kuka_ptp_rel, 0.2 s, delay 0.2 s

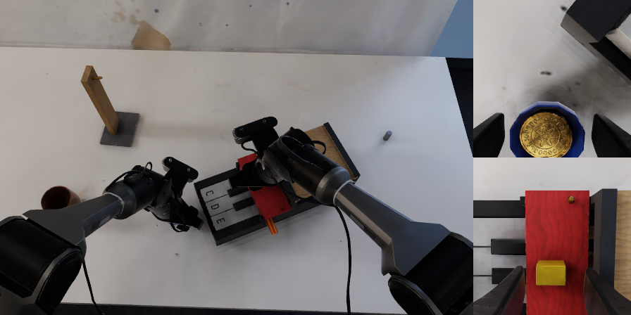R joints 34 105 -81 -5 54 18, 335 -38 144, 28 12 -95, 39 -92 0, 45. L joints -29 101 -50 -3 34 3, 282 157 32, 11 -5 -99, -47 -88 0, 68. Camera -7 6 875, 46 2 -89, 3 -100 0

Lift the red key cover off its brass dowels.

R: PTP_REL {A1 0.03, A2 0.59, A3 1.03, A4 -0.12, A5 -1.56, A6 0.25}
R: GRIP(43.6)
L: PTP_REL {A1 0.06, A2 -1.71, A3 -0.95, A4 0.36, A5 2.61, A6 -0.05}
L: GRIP(67.6)
